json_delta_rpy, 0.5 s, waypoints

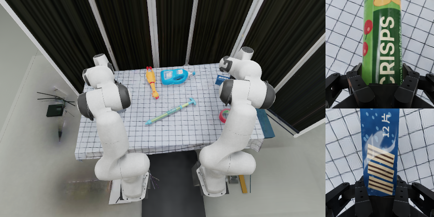R 619 -490 110, -1 0 -100, -93 36 1, 39. L 553 384 111, -33 -11 -94, -35 94 1, 68. Camera -143 45 1187, 47 0 -88, -5 -100 -2

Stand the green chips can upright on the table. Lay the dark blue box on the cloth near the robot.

{"right": {"position": {"x": -142.2, "y": 138.2, "z": 1.5}, "rotation": {"roll": 0.1, "pitch": -0.1, "yaw": 9.4}, "grip": 0.00}, "left": {"position": {"x": -56.3, "y": -20.9, "z": 31.8}, "rotation": {"roll": 16.8, "pitch": -14.3, "yaw": 10.5}, "grip": 0.32}}
